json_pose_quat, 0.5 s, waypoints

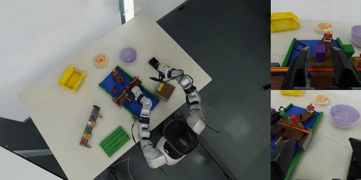R 403 -186 170, 76 49 -42, 55 -84 2, 82. L 438 -2 121, 98 17 -12, 17 -99 -3, 30. Camera 117 177 1215, 24 -18 -95, -61 -79 0
{"right": {"position": [0.403, -0.186, 0.170], "rotation": [0.146, -0.805, -0.247, -0.519], "gripper": 0.082}, "left": {"position": [0.438, -0.002, 0.121], "rotation": [0.067, -0.747, -0.054, -0.659], "gripper": 0.030}}

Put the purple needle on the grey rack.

{"left": {"position": [0.439, 0.000, 0.117], "rotation": [0.068, -0.751, -0.058, -0.654], "gripper": 0.003}}
